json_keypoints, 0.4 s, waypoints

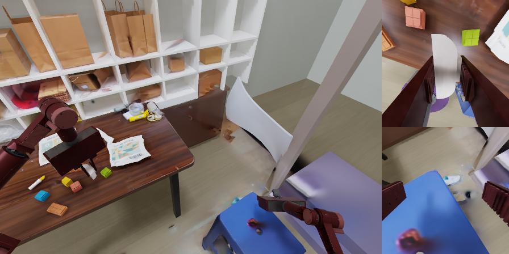R 610 -390 -153, 61 2 -79, -1 -100 -4, 92. L 589 374 109, 0 0 -100, 80 -60 0, 23. Base. Camera 182 1 692, 75 -1 -66, -1 -100 1
{"right": {"points": [536.7, -392.8, -58.5, 610.9, -333.9, -151.1, 609.3, -445.8, -155.7]}, "left": {"points": [589.1, 373.9, 229.0, 606.3, 360.7, 109.1, 572.0, 386.7, 109.0]}, "base": [0.0, 0.0, 0.000]}

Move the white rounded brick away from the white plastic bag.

{"right": {"points": [536.8, -392.6, -58.5, 611.2, -333.9, -151.0, 609.5, -445.8, -155.6]}, "left": {"points": [589.1, 373.3, 258.6, 597.8, 356.1, 138.6, 580.1, 389.7, 138.5]}, "base": [-0.2, 0.1, 0.000]}
